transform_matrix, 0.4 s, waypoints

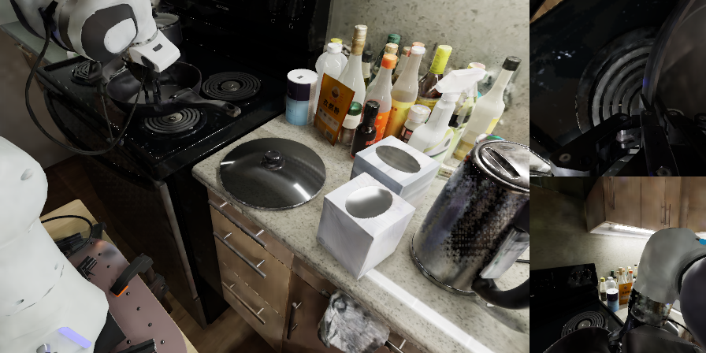R 389 304 114, 15 25 -96, 52 81 29, 6. Camera 73 -393 534, 52 52 -68, 71 -71 0
matrix: -0.844 0.516 0.149 0.389 0.537 0.806 0.249 0.304 0.008 0.290 -0.957 0.114; gripper: 0.006

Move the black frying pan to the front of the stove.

matrix: -0.848 0.510 0.145 0.382 0.531 0.810 0.250 0.305 0.010 0.289 -0.957 0.105; gripper: 0.004
